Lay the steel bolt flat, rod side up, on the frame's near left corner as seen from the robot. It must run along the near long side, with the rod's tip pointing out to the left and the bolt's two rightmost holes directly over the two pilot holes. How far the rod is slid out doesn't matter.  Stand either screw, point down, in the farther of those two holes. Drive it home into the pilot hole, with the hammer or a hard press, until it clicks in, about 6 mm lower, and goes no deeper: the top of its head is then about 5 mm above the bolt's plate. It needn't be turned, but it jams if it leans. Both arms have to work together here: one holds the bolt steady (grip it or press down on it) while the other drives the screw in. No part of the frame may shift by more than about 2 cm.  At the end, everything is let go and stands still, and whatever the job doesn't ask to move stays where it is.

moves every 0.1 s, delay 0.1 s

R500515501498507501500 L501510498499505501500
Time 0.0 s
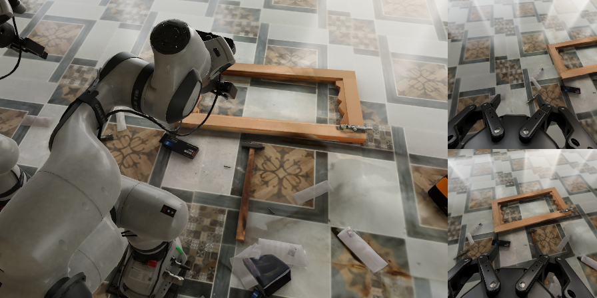C556 R494666409517586547593502464089e430620270 L355672456518589542594497466089e323619310

R500530501496513502500 L502520496498510501500
R501531502496513501500 L503521496497511501500
R504538503495516501500 L505525496497514501500
R506541504495519501500 L506527496497516501500
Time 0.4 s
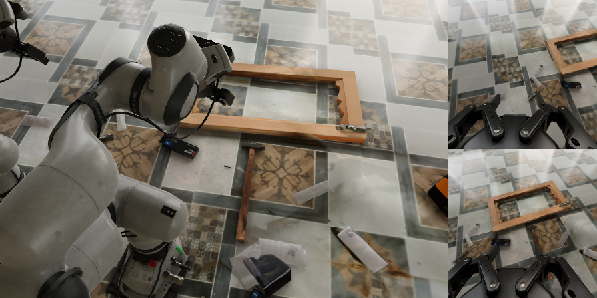C556 R493674409519589542589502454089e428619273 L355678454520590538591497458089e321618311

R506535505495517501500 L506522497498514501500
R505538506495518502500 L505524498499514502500
R505541506495519503500 L505526498499515502500
R504535506497516503500 L504522498499513502500
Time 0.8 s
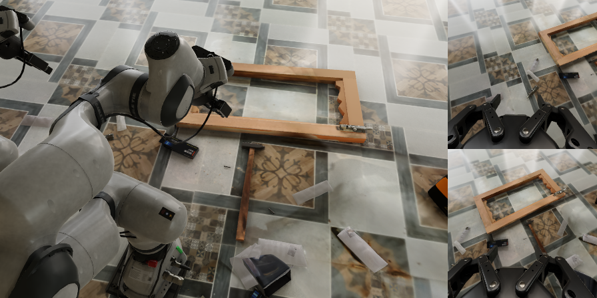C556 R493685409524591533579501439089e426614279 L356686452523592532584497446089e318616314

R504539506496517504500 L504525498499514502500
R503542507496519504500 L504527498499516503500
R503535507497517503500 L504522499499514502500
R503539507497518504460 L505525498499515502460
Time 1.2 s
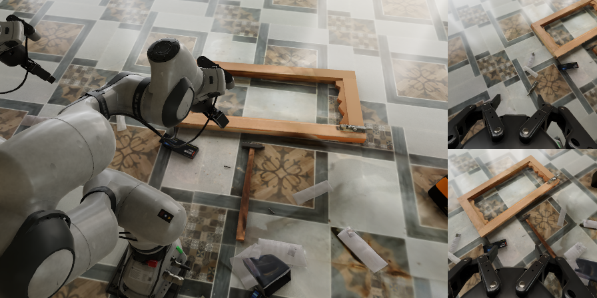C556 R493697409526594524568500427089e425608288 L357693451525593526576497435089e316614317

R503542507497519505460 L505527498499516503460
R503536507498516504460 L504523498500513502460
R502540507499517503460 L504525498499514503460
R502544508500519502460 L504526498499515503461
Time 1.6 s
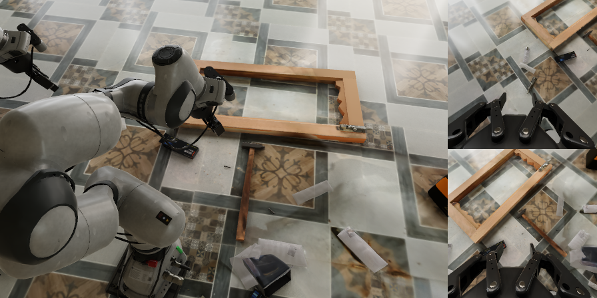C556 R494707409526595517555500417059e426602300 L358700449526594521567498426057e314611322

R501539507500517501466 L503522499500513503471
R501542507502518497475 L504527498500515503481
R502544507503519494484 L504532497500517503490
R502535505503515494493 L504525498500514502500
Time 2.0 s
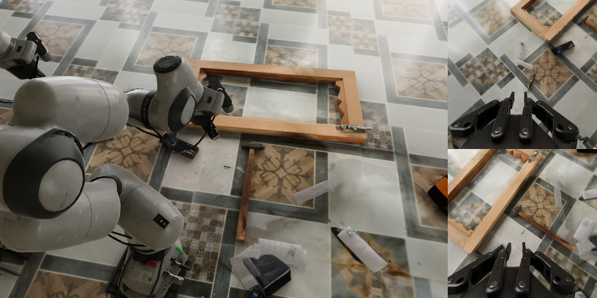C556 R494719411530594513539500408024e426598312 L359708448526595516556499417027e312608327

R502535504503514492500 L505531497501514500500
R502534505504514490500 L505536496502515499500
R502529504504512490500 L505533496502513498500
R501532503503512490500 L506537496500512496500
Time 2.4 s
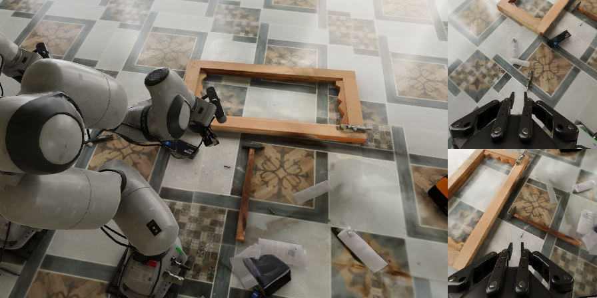C556 R494728411542590510525499403024e423597325 L360718446528595512545498411027e311604334

R501522503503509493500 L505525497503507496500
R502524504503510492500 L505531497505507494500e364588528
R501520505503509493500e487509536 L504527497507505494500e358602519
R502525506502511490500 L508535495508504488500e342637510
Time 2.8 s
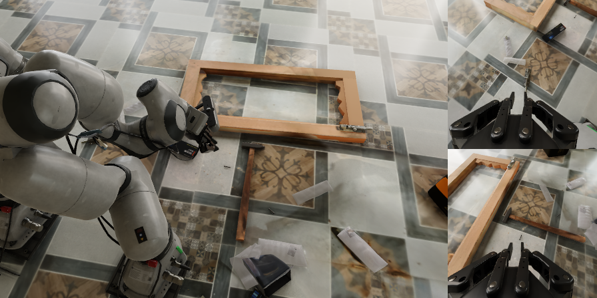C556 R494736411550586507515499401024e417600337 L358725445529595509537498407027e302606341

R502529507502513488500 L518544491509504481500e347656502
R503524507502511489500 L524545488508504479500e369647500
R505524507502512488500 L530553484507505476500e393635501
R507523506501511487500 L534556482506505475500e416620504
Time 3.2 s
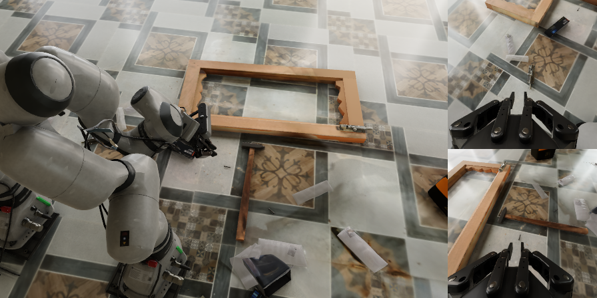C556 R493744411558581501503499400024e411606349 L355731446535592515535502406027e281622342

R507523506501511487500 L536553482505506476500e437602506
R507516504500509490500 L533540485504504481500e457579505
R507513503499508491500 L527530492503503484500e471561505
R506511503499508492500 L518520499504503488500
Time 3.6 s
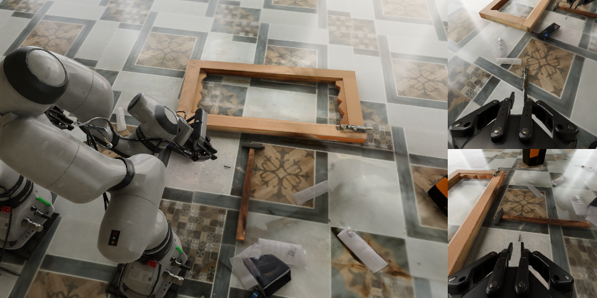C556 R494750412565576497495500400024e404613358 L362745439551585516531499405027e267642343

R504511503499508493500 L510515505504503491500
R504511503499507493500 L506512507504502493500
R503509502499506494500 L505510507503502494500
R503509502499505495500 L505509506503502495500
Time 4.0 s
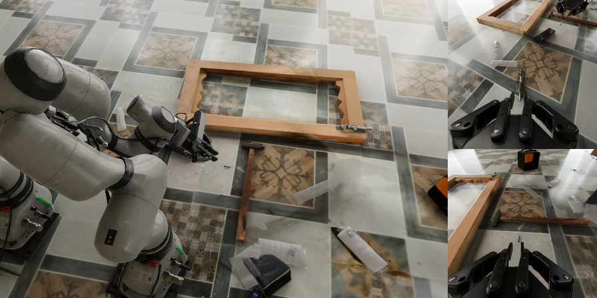C556 R494754412569572492489500401024e401618361 L363750439557581516529498404027e263650343

R503508501499505495500 L506509506504502495500
R502508501499505495500 L506509506504502495500
R502508501500505496500 L506508506503501495500
R502506501500504497500 L505505506503501496500
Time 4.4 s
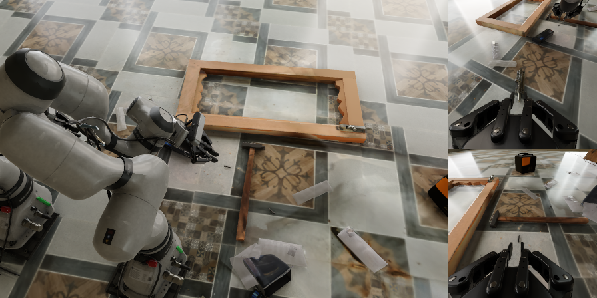C556 R495756412571569490486500401024e399621363 L364752438560579516528498404027e263652343

R502504501500503498500 L504503507503501497500
R502502500499503498500 L504501507503501498500
R500502500499503499500 L504500507502501498500
R500502500 L504500507502501498500
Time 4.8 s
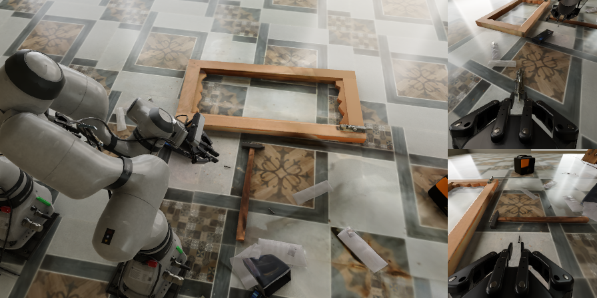C556 R495756413572568489485500401024e398622364 L364753438561578516527499404027e262654343

R500502500 L504500507
L503501506
L503501505
L501500503
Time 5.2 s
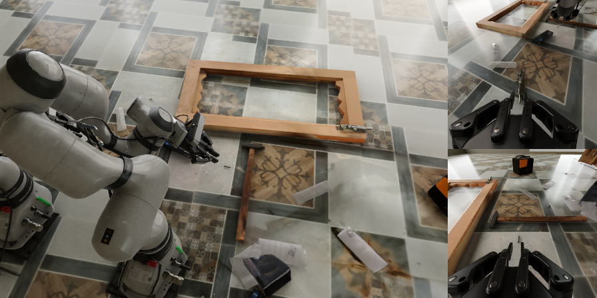C556 R495757413572568487483500401024e398623365 L365753439562577517527499404027e261655344

hold
hold
hold
hold
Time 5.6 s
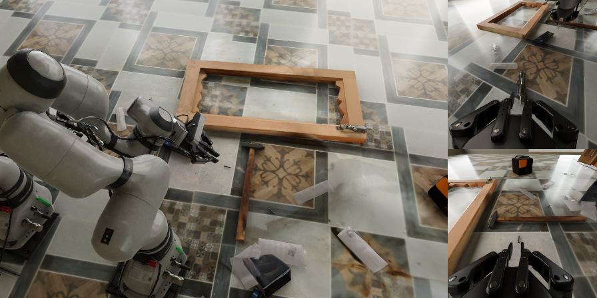C556 R495757413572568487483500402024e398623365 L365753440562576517527500404027e261657344

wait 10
L500500498
L501500498
L501500498
R507506499500501500500 L509509500
R514510498500502500500 L516516501
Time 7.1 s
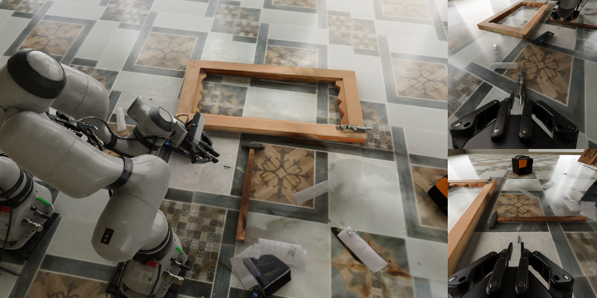C556 R495757413572568487483500402024e398623366 L365753440562577517526501404027e261657345

R517512498 L520519502
R517514500501502500493 L522520507
R515514503502501501493 L520518512499498497500
R511514504502501501495 L519516514500498497500
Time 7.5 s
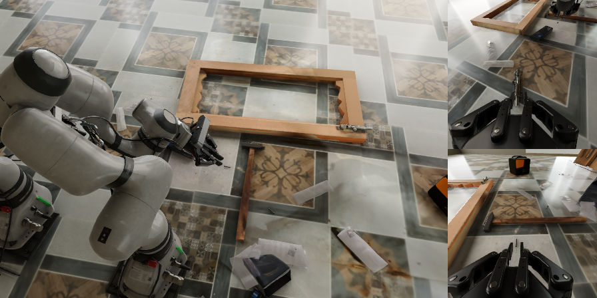C556 R500760410572567484479499402017e399626370 L369759438560578516525501403027e259660349

R509512505 L517514515500497496500
R507511505 L516512514500497496500
R506510505 L515511513500497497500e494525522
R505508505 L513509511499498497500e495521522
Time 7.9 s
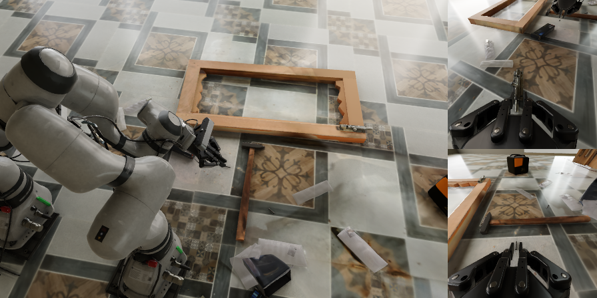C556 R502762410572567483478499402017e399628374 L371762439560578517525501403027e257665354

R504508505 L512507510499498497500
R502508505 L510506510499498497500
R501509505 L508505510500498497500
R501509505 L508505509500498497500
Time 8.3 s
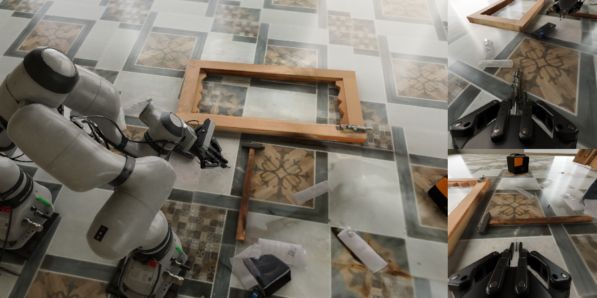C556 R503763410572567483478499402017e399630375 L372764439560578516525501403027e257666356

R501508505 L508504509500498497500e497511514
R501506505 L508503508500498497500e497510514
R501505505 L508503508499498497500
R501504505 L507503508499498497500
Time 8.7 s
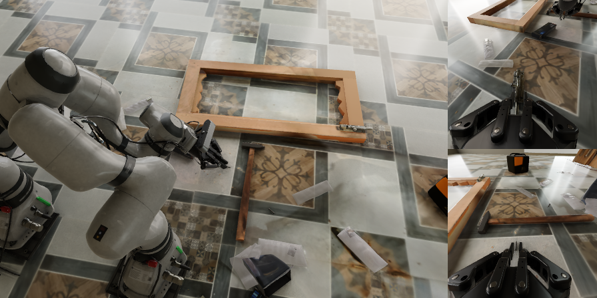C556 R503764410572567483478499402017e399631376 L372764440561578517526501403027e256667357

R500504505 L507503507
R501503503 L505502506
R500502502 L504501504
L501500502
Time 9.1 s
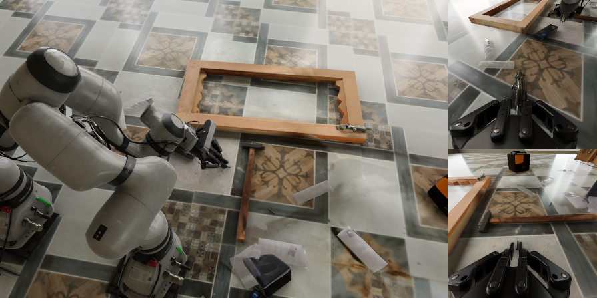C556 R503765411572568484479500402017e400631376 L374765442562576517527499404027e256669360

hold
L498499499
L498499499
L498499499
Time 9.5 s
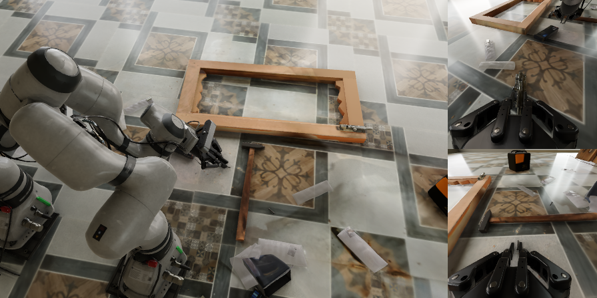C556 R503765411571568485479500402017e400631377 L374765442563576517527499404027e256670361

L498499499
L498499499
L498499499
L498499499
L499499498
L499499498
L500499498
L500499497
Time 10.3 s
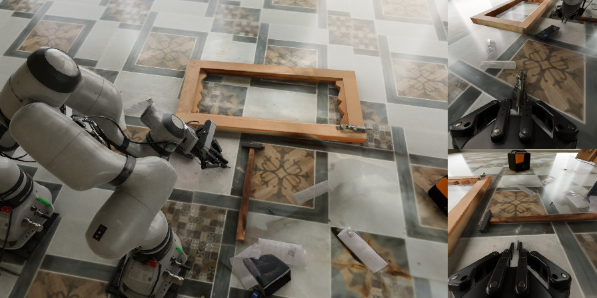C556 R503765411571568485479500402017e400631377 L374765442562576518528499404027e256670360

L501499497
L500499498
hold
hold
L498500499
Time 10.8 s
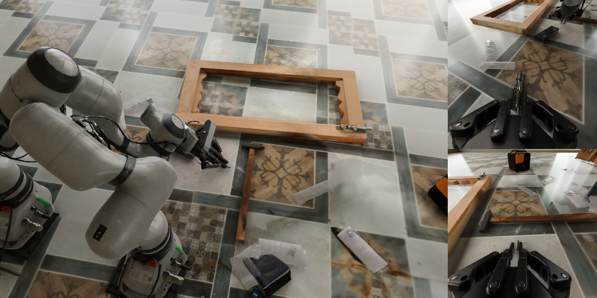C556 R503765411571568485479500402017e400631377 L374765442563576518528499404027e256670360

R500500500500500500483 L498500499500501501473
R500500500500500500483 L499500499500500501473
R500500500500500500486 L499500499500500501476
R500500500500500500495 L500500500500500501487
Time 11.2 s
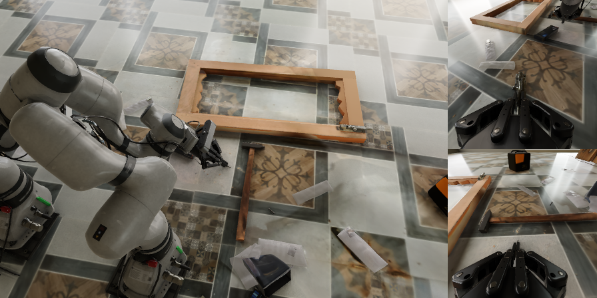C556 R503765411571568485479500402005e400631377 L374765442562576517527500404012e256669360

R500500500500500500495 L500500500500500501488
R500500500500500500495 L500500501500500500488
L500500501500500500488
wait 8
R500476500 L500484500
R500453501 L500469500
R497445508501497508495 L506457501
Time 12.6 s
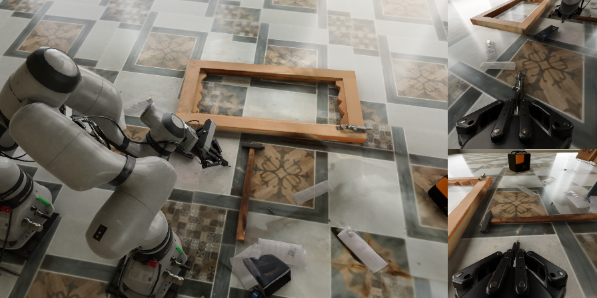C556 R505761413573567486479502402005e400628374 L374762443563576518527501404012e256667360

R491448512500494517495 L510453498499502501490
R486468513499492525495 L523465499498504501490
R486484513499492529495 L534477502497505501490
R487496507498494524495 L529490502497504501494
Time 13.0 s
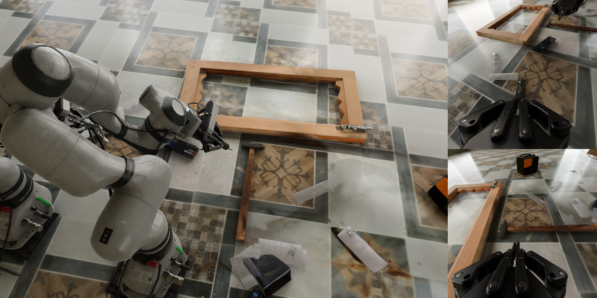C556 R504747421565576493486503401005e407616366 L378749444562576518525503403000e257661362

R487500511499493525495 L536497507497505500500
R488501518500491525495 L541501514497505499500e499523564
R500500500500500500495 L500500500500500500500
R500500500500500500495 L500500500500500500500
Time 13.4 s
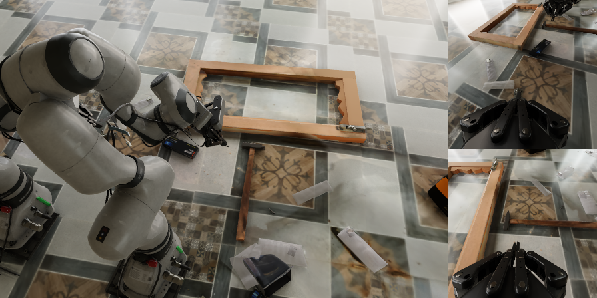C556 R502747423550586495490501401005e421606364 L387748444562577513519502402000e256661370

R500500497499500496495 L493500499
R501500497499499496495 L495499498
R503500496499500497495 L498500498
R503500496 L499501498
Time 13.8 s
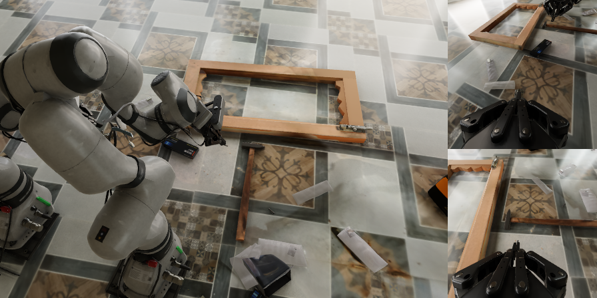C556 R501747423552585495490501401005e423605364 L385747444562577515521502402000e256661371

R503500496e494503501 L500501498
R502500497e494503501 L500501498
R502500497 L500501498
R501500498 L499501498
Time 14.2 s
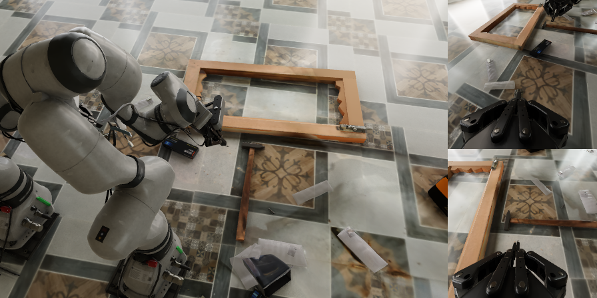C556 R502748423553585495490500401005e422606364 L385747444562577514520502402000e256661370

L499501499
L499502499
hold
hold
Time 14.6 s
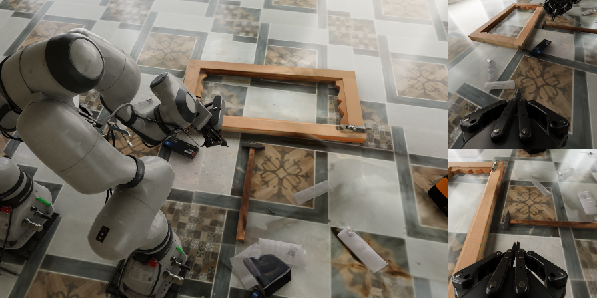C556 R502748423554584495490500401005e421606364 L385748444562577515520502402000e256661370

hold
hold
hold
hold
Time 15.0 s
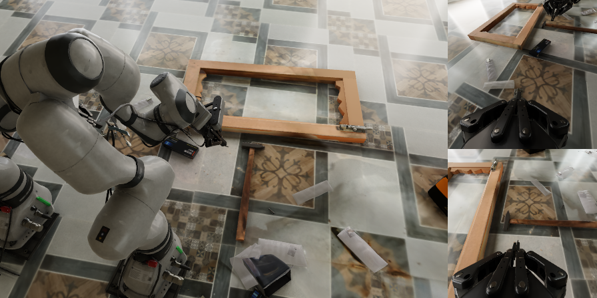C556 R502748423553584495489501401005e421606364 L385748444562577514520502402000e256661370

hold
L489503499500500499527
L477507499499499499527
L469510498499499499524
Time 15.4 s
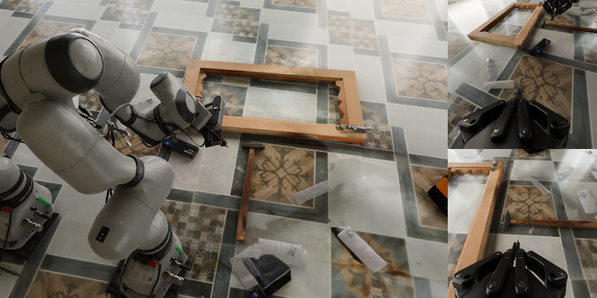C556 R502748423553584495489501401005e421606364 L383749444562578514520502402012e257660367

L467510498499498498515
L471507497499498498505
L482503497
L487500498
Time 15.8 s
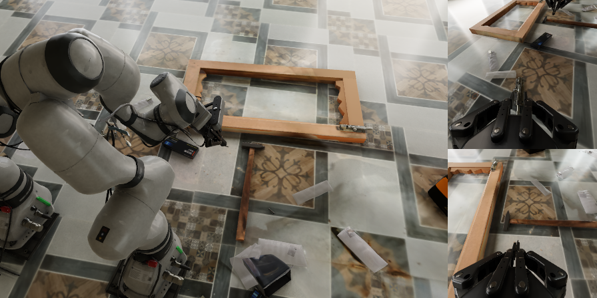C556 R502748423553584495489501401005e421606364 L373753443562577514521501402027e257659359

L490500498
L490500499
L490501500
L490500500
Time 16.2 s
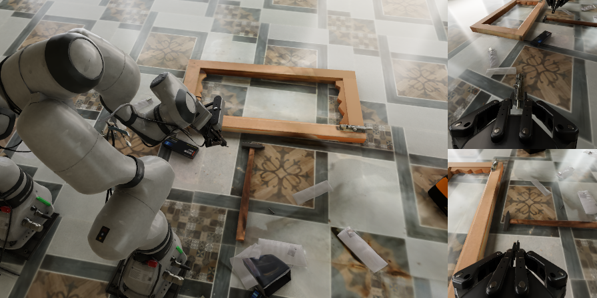C556 R502747423553584495490500401005e421606364 L371754442562577514521501402027e258658355

L490500500499499498500
L490500500
L491500500
L494500501
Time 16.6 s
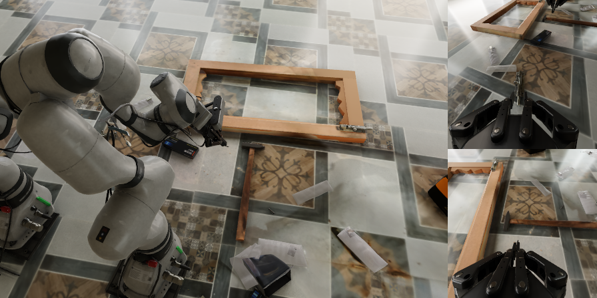C556 R502747423553584495490500401005e421606364 L368754442562577514521501402027e259658353

L497499501
L499499501
L499498501
L499498501
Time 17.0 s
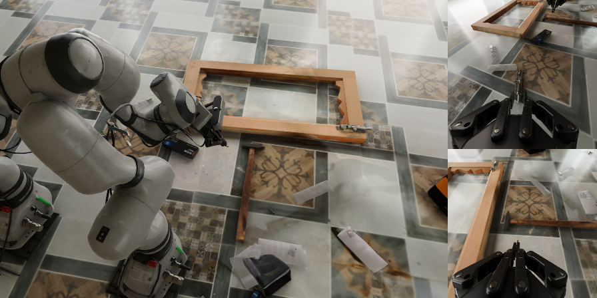C556 R502747423553584495490500401005e421606364 L367754442563577514521500402027e259657352

L499498501
L499499501
hold
hold
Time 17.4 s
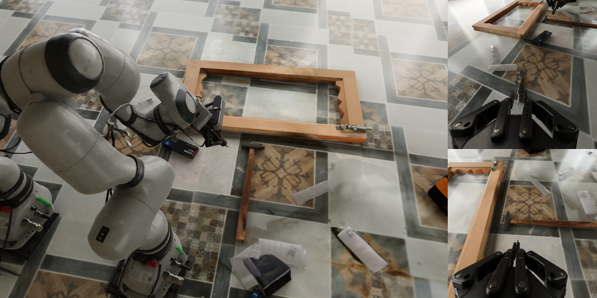C556 R502747423553584495490500401005e421606364 L367754442563576514522500402027e259656352

hold
hold
hold
hold
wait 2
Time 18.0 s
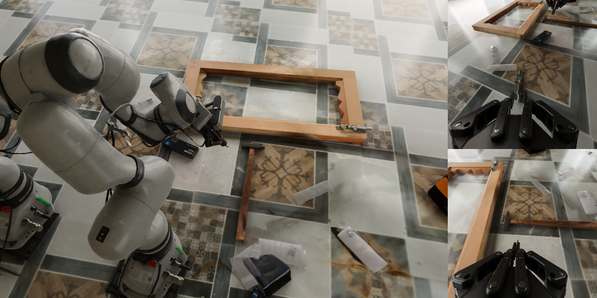C556 R502747423553584495490500401005e421606364 L367754442563576514521500402027e259655352

hold
L499500502
L499500502
L499500502
L499500502
L499500502
L499500502
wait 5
L509509502
L515516504
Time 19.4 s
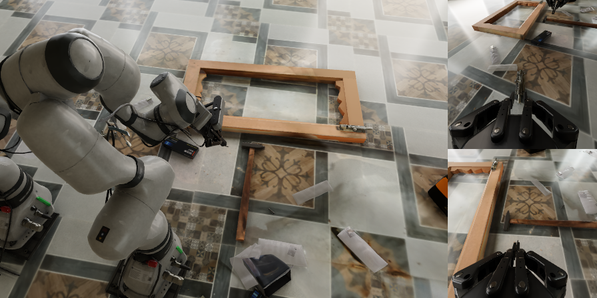C556 R502747423553585495490500401005e421606364 L367754442563577514521500402027e259656355

L519520505500501500500
L521521506
L520518507
L517516507
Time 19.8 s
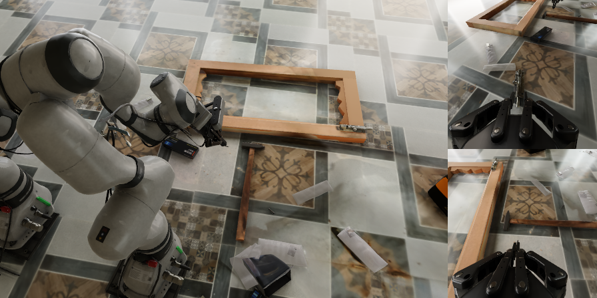C556 R502747423553585495490500401005e421606364 L371759443561578511519499402027e257658363

L514513506501499497500
L512511505501499497500
L511510505501499497500
L511510504501499497500
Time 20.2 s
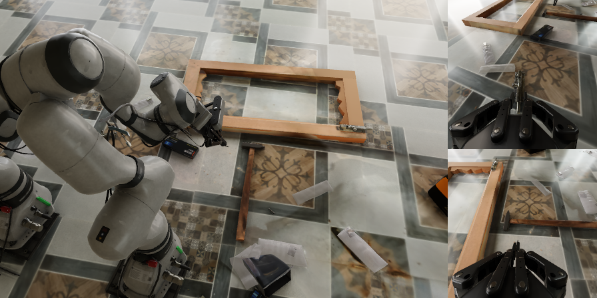C556 R502747423553585495490500401005e421606364 L374762444562578511518499402027e256663368

L509509503
L508508502
L506507501
L505506501
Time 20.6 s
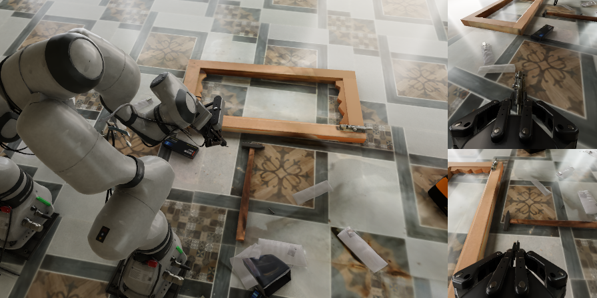C556 R502747423553585495490500401005e421606364 L375764445563577511518499402027e256665369

L505506501e499512501
L505505501e499511502
L505504501
L505504500
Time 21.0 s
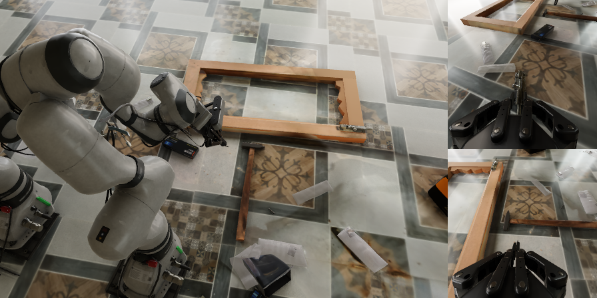C556 R502747423553585495490500401005e421606364 L375764445563577511518499402027e256666370

L504503500
L504503500501499499473
L504502500501499499473
L503501501501499499476
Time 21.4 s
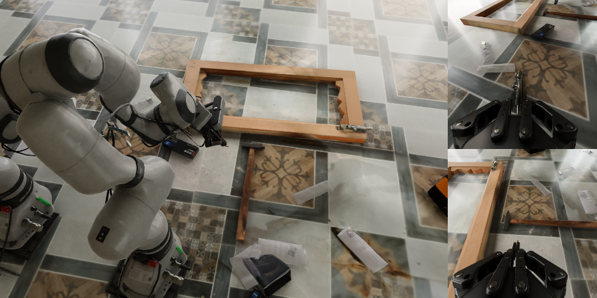C556 R502747423553585495490500401005e421606364 L376765445563577511519499402014e256667370

L502500501501499499486
L501501501500499499488
L499501501500500500488
L498501500500500500488
